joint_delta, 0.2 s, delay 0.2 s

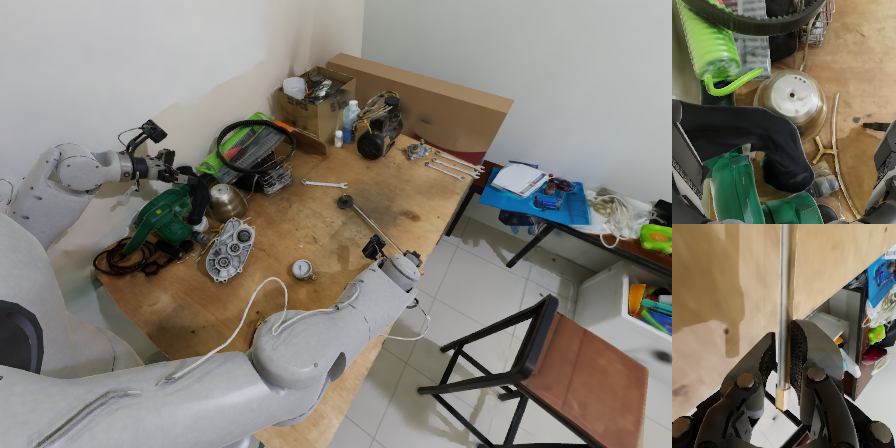R joints -18 -55 -5 -30 -75 -15 -2, 656 -437 46, 71 1 -70, 69 -21 69, 10. L joints 89 -85 -93 -126 77 -7 -63, 460 234 222, 81 -15 -56, -17 -99 1, 121. Camera 190 -482 770, 50 34 -79, 56 -83 0

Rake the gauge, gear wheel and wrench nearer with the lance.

R506516468497455499411490
